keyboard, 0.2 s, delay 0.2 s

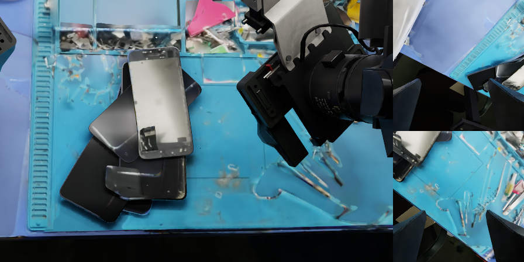R 195 659 216, -35 87 34, 71 1 71, 77. L -145 639 216, -10 98 17, 78 -3 63, 87. Camera 802, 14 95 27, 99 -14 0

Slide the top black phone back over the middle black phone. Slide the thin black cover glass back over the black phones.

R> a13 f23 w8 q7 x6 L> d34 f32 w18 k3 q8 l3 x5
